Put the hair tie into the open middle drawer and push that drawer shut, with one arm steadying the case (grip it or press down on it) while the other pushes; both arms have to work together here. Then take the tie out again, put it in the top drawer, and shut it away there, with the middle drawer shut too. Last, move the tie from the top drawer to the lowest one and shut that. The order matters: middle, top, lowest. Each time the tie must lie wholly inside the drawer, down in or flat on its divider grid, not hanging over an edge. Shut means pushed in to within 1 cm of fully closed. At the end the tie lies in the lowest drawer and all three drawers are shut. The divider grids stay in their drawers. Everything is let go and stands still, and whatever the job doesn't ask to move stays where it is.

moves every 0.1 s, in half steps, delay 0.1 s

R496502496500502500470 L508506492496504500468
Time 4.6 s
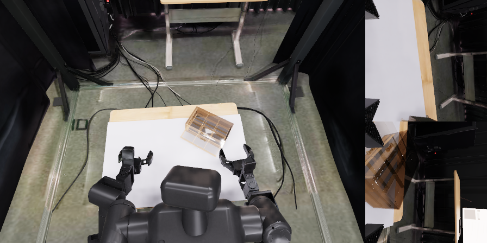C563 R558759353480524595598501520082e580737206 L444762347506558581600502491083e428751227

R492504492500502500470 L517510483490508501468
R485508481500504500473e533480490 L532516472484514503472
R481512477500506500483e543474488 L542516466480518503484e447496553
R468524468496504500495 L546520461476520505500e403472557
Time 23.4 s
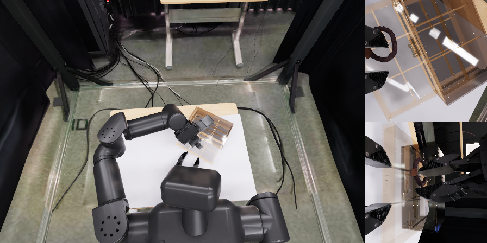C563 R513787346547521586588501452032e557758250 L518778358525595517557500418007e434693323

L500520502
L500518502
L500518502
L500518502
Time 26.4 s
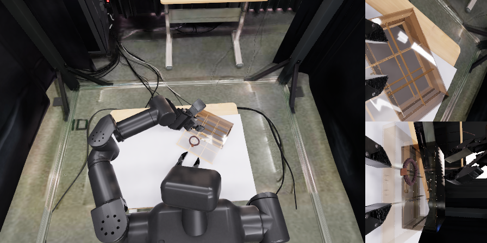C563 R513787346546521586588501452032e557758250 L521768382545583533558500419022e427695321

L507524514
L505522510
R509500519 L504514504
R518500535 L500510498
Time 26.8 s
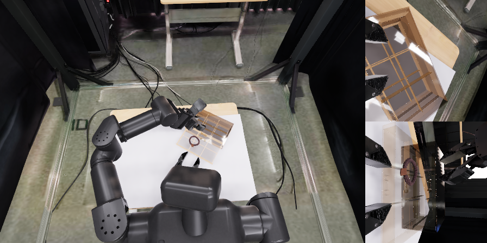C563 R514787346547521586588501452032e558758251 L523771385546582533558500419022e429697322

R529500556 L496510496
R535500562e503500514 L496510496
R535502562e501500514 L496510496
R520502537 L496510496
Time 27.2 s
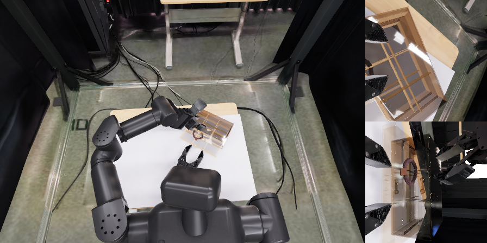C563 R519787357547520586588501452032e559758254 L523771385546582533558500419022e429697322

R516502531 L496510496
R518502533 L496510494
R518502533 L496508494
R515502527 L496508494
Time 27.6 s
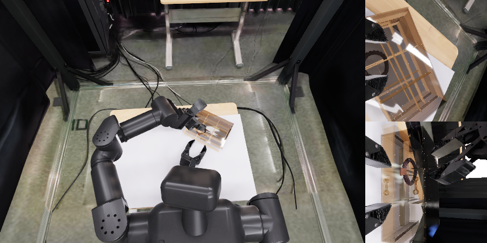C563 R524786364547521586588501452032e560758257 L523771385546582534558500419022e429697322

R511502521 L496508494
R509502519 L496508494
R507502514 L496508494
R507502514 L496508494
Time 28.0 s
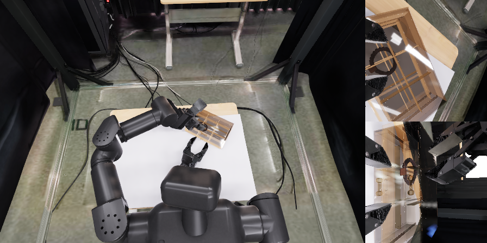C563 R526786368547521586588501452032e561758259 L523771385546582534558500419022e429697322

R507502514e509500521 L496508494
R507502514e511500521 L496508494
R503502510 L496508494
R502502504 L496508494
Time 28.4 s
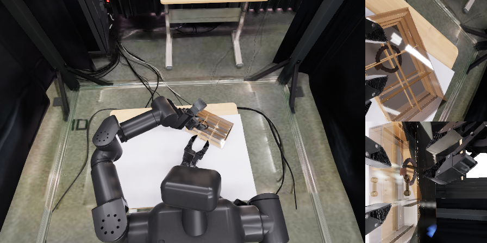C563 R527786370547521586588501452032e562758261 L523771385546582534558500419022e429697322

L496508494
L496508494
L496508494
L496508494
L496508494
L496508494
L496508494
L496508494
L496508494
L496508494
L496508494
L496508494
R493504488 L496508494
R484508471 L496508494
R472508454 L496508494
R469506446 L496508494
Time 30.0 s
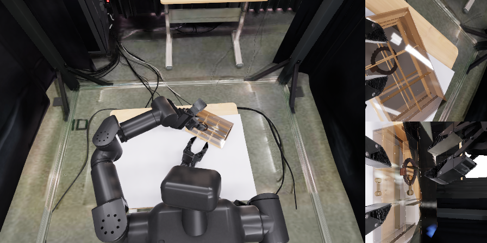C563 R525786367547520586588501452032e562758260 L523771385546582534558500419022e429697322

R467506442 L496508494
R467506442 L496508496
R467506444 L493492488
R467506444e480498469 L489476479
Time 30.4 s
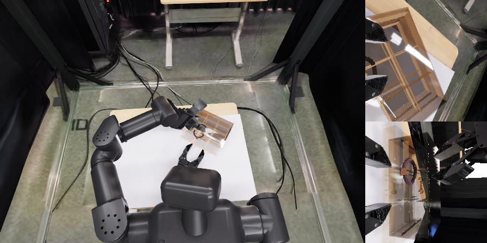C563 R519786356547520586588501452032e560758255 L523771385546582533558500419022e429697321

R472504454e485498477 L486474457494502508500
R478504463 L491470443491500514500
R483504473 L499470452493500512500
R491502485 L501478450491502512500
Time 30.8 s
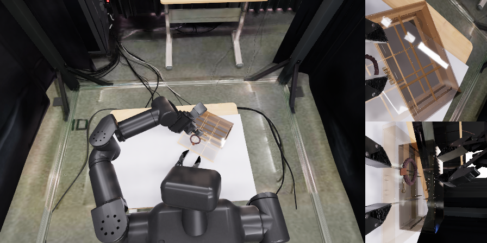C563 R514787347547521586588501452032e558758251 L519769374539588528558500419022e428695322

R496502496 L497488446489502515500
L501490448491502514500e522496507
L500490470496500508500e514500505
L503502482498500504500
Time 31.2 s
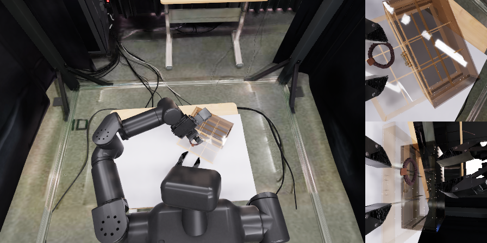C563 R514787346547521586588501452031e557758250 L517769363529594520558500418022e431693323

L504512492500500504500
L505518490498500502500
L502512494498498502500
L502508498
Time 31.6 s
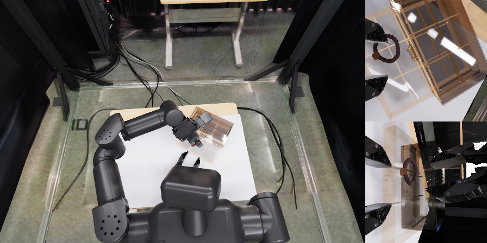C563 R514787346547521586588501452031e557758250 L517773359526595518557500418022e433695323

L506504500
L506504498500500500500
L504504500
L504504500
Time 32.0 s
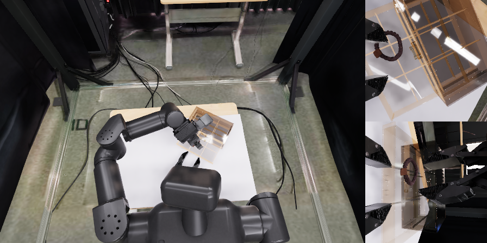C563 R514787346547521586588500452031e557758250 L517775358524596517558499418022e433696323

L504502500
L504496504
L506492506e504488502
L506490508e504488502
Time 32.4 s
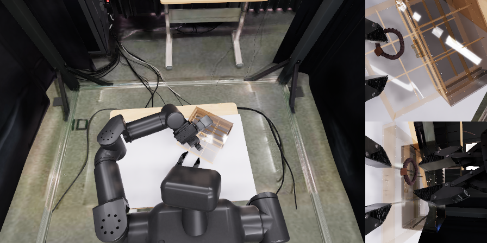C563 R514787346547521586588500452031e557758250 L516777357524596516558499418022e433697323

L504488508
L506490506
L506490506
L506490506
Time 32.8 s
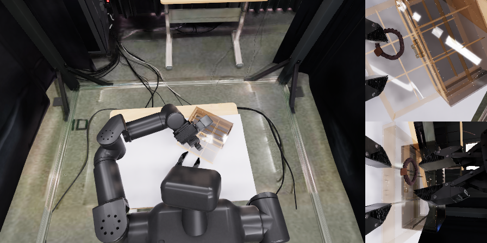C563 R514787346547521586588500452031e557758250 L516777357524596516558499418022e433696323

L504494504
L502496502
hold
hold
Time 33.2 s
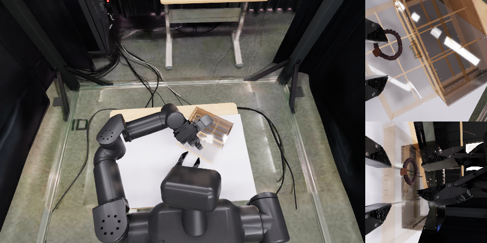C563 R514787346547521586588500452031e557758250 L517776358525595517558500418022e433696323

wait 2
L502514504
L504526506
L504532504
L502528500
L502522502
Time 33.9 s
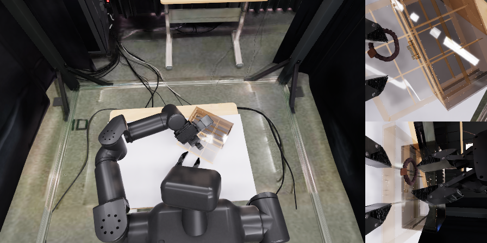C563 R514787346547521586588500452031e557758250 L518780359525595518558500418022e434697323

L500520502
L500518502
L500518500
L502518500
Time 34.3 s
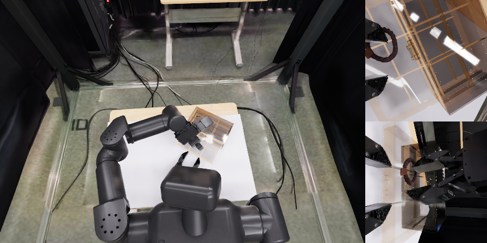C563 R514787346547521586588500452031e557758250 L518783359525595518558500418022e435699323

L500516500
L500510500498500502478
L498506500498500502478
L498506496498500502486
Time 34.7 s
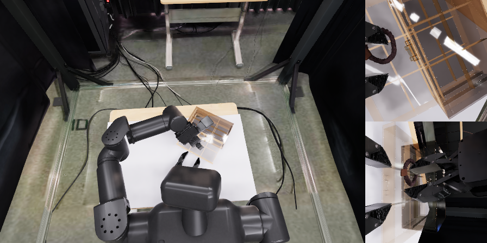C563 R514787346547521586588500452031e557758250 L519784360525595518558500419012e436699323

L498508492500500502494
L498508494500500502494
L498506494498500502494
L498506496
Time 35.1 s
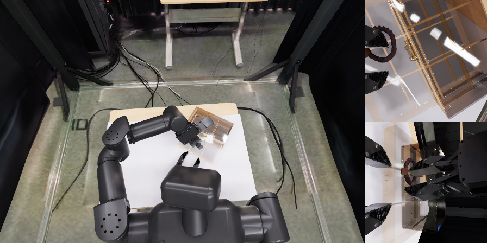C563 R514787346547521586588500452031e557758250 L519784360525595518558500419007e436699323

L498506496
L498504496
L498504496
L498506496
L498506496
L498506496
L498504496
L498504496
L498506496
L498506496
L498506496
L498504496
L496484494
L496464492
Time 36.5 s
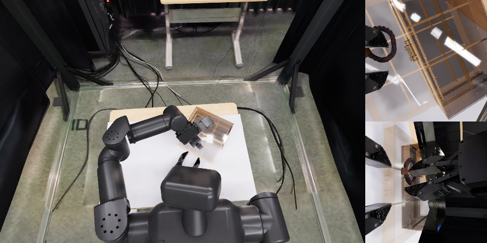C563 R514787346547521586588500452031e557758250 L519784360524596517558500419007e436699323

L485444509
L472432527
L468434530
R505500510 L462448536
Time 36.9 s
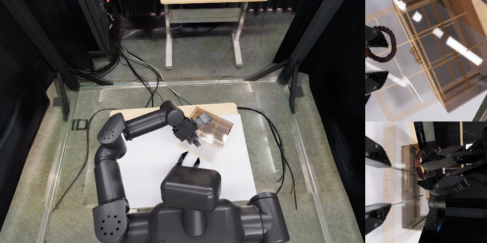C563 R514787346547521586588500452031e557758250 L514775361523596516558499419007e433694323

R511500521 L454460543
R518500529 L443464553
R515500519 L466474536
R520500529e498500502 L474476531
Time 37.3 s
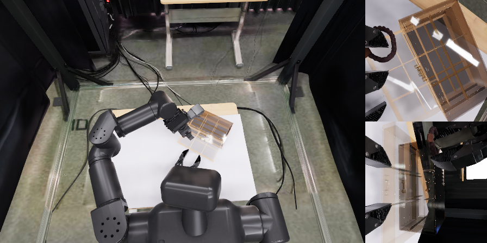C563 R515787350546521586588501453032e558758252 L505768367524596516558499418007e429688323

R530500546e502500508 L472476529e484464497
R537502552 L476480527e486464497
R539502554 L487490517
R539502554 L500496504
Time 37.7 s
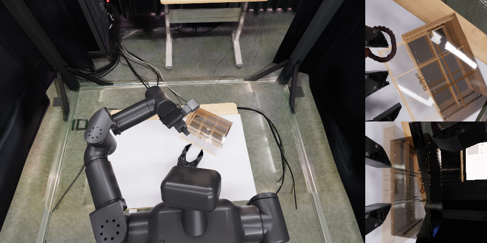C563 R519787358546521587588501453032e559758254 L501765371524596516558499419007e427684322

R539502552 L502494504
R538500546 L502494504
R534500542 L502494504e498482500
R525502523498504498521 L502496504e498482500
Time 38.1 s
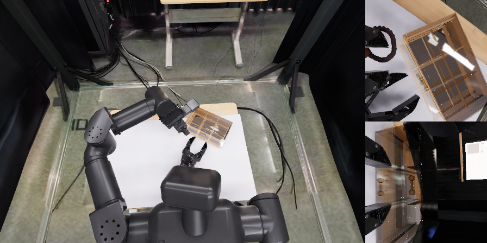C563 R524786369545521587588502453032e561758259 L501765371524596516558499419007e427683322

R516502507500504498521 L498498504
R510502501500502498519
R506500500500502498510
R506500500
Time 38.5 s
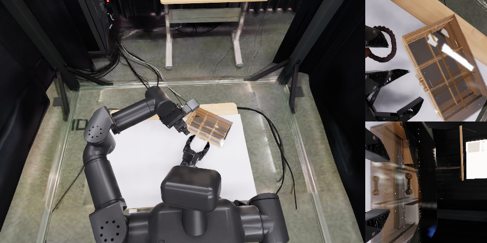C563 R526786370546521586588501453050e561758260 L501765372524596517558500419007e427682322

R506498500
R504498500
R504498500
R502490498502500498500
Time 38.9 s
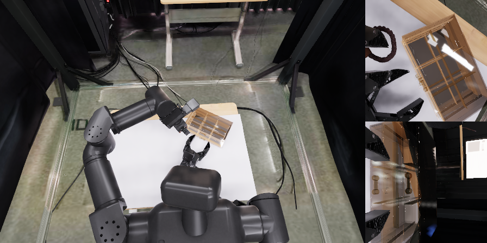C563 R527786370547521586588500452051e561758260 L501765372524596517558500419007e427682322

R500480496504500498500
R500464498506500496500
R500454500508500494500
R504462506508500496500
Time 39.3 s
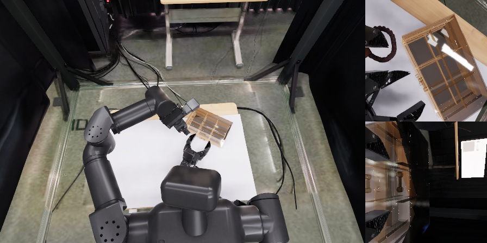C563 R527780370548516586587500452051e562758260 L501765372524596517558500419007e427681322

R503472510506498498500
R504486506 Le498488498
R500494502 Le498488498
R500500500500500500460
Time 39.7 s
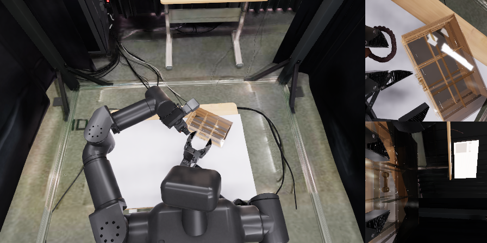C563 R528776372547513587588500452051e563758261 L501765372524596517558500419007e427681322

R500500500500500500460
R500500500500500500460
R500502500500500500469
R500502500500500500469
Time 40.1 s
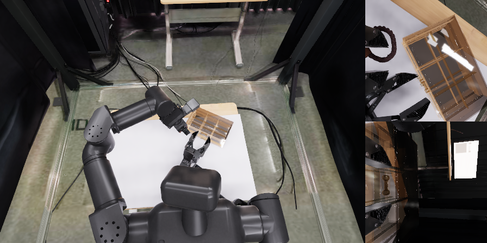C563 R528776372547513587588501452031e563758261 L501765372524596517558500419007e427680322

R500500500500500500469
R491506483
R484510469
R475510453 L511500491
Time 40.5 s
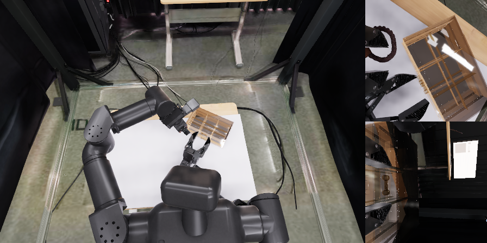C563 R527776370548512587588501452031e563758260 L501765372524596517558500419007e427680322

R469508446 L523498481
R467508444 L542500466
R469508446 L554500459
R478508463 L542500466
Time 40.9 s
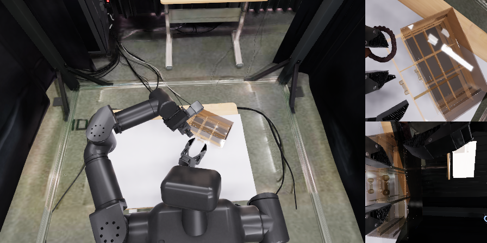C563 R522776360548512587588501452032e561758256 L507765367523596518559501419007e429680323

R480508471e484498471 L534504472
R482508471e480498469 L532510474
R482508471 L534512470
R487508477 L525510477
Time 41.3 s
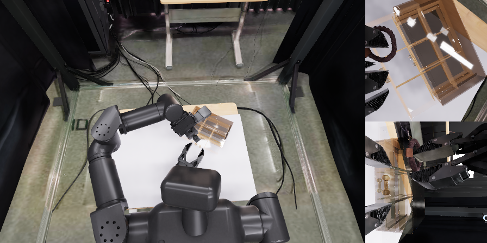C563 R519776354548512587588501452032e559758251 L514765361524596517558500419007e432681324

R489506481 L521506483
R493506488 L513504489
R491506487 L504504496
R489506483
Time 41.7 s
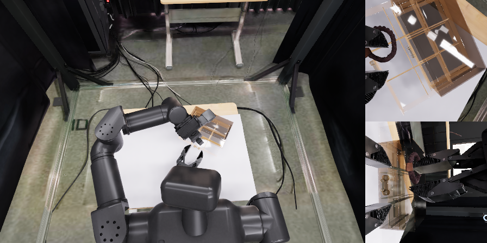C563 R517776352548512587588501452032e558758249 L518766358524596517558500419007e434682324

R489506483
R489506483
R489506485
R489506485
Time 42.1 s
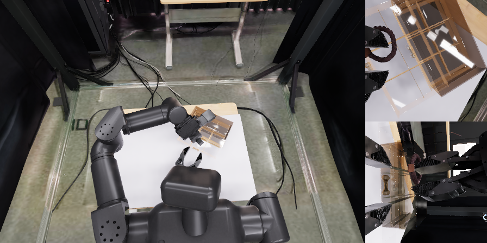C563 R516776349548512587588501452031e558758249 L518766358524596517558500419007e435682324

R493506490
R494506494
R496506496
R496506496
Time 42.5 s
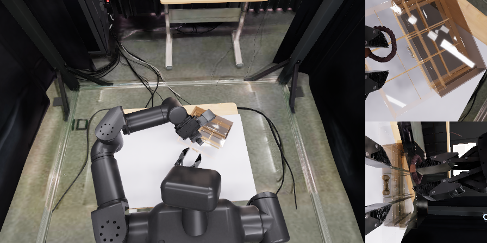C563 R515776348548512587588501452031e558758248 L518767359524596517558500419007e435682324

R496506496
R496506496
R498504498
R498504500
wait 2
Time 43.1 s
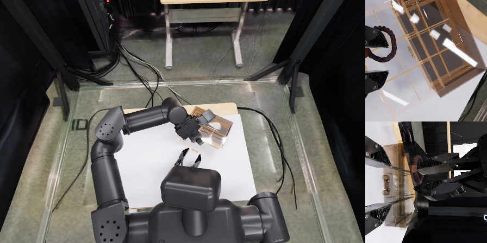C563 R515777347547512587588501452031e558758248 L518767359524596517558500419007e435682324

hold
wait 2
L502514502
L504524504
L502528504
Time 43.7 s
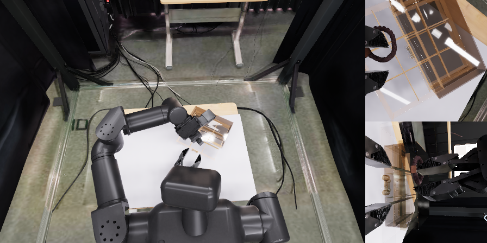C563 R515777347547513587588501452031e558758248 L518769359524596517558500419007e435684324

L502522504
L502518504
L502514502
L502514502
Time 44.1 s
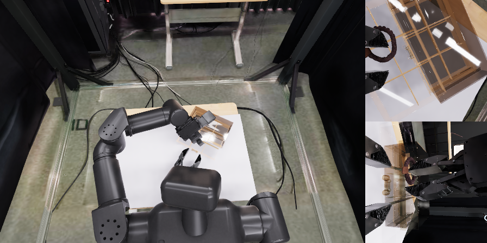C563 R515777347547513587588501452031e558758248 L519772360524596517558500419007e436686325

L502514502
L502514502
L500510502
L500504500500500500517e498512498
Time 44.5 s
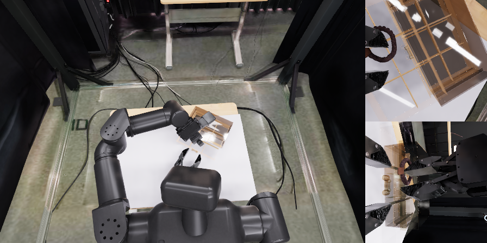C563 R515777347547513587588501452031e558758248 L519775360524596517558500419007e437687325

L500500500500500500517e498510498
L500500500500500498514
L498498502500500500506
hold
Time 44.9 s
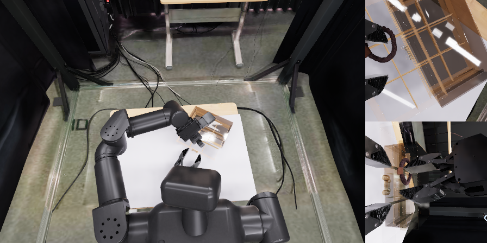C563 R515777347547513587588501452031e558758248 L519776361524596517558500419022e437689324

hold
hold
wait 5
L498482500
L498466498
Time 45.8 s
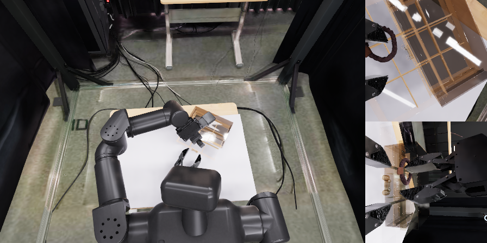C563 R515777347547513587588501452031e558758248 L519775360524596517558500419022e436688324

L481456511
L461456524
L463466526
R507500510 L460480532
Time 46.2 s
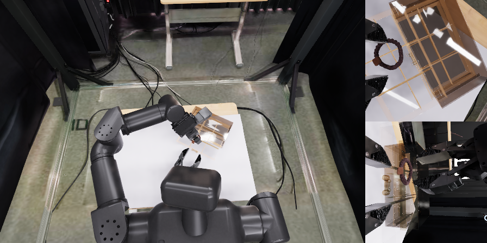C563 R515777347547513587588501452031e558758248 L514767363524596517558500419022e433684324

R513500523 L450490535
R515500523 L448492539
R520500533 L462494530
R526500543 L469496524
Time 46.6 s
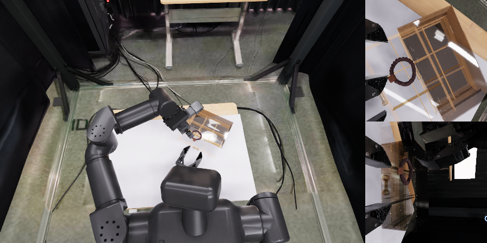C563 R517777352547513587588501452031e558758250 L504765370524596517558500419022e429682323

R531500550e501502514 L481496515
R531502550e501500514 L494498506
R521502527
R519502525
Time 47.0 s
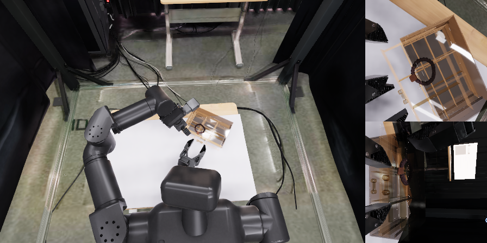C563 R521777361547512587588501453031e559758253 L501765372524596517558500419022e427681322

R521504527
R522504529
R513504515
R513504513 Le498486500
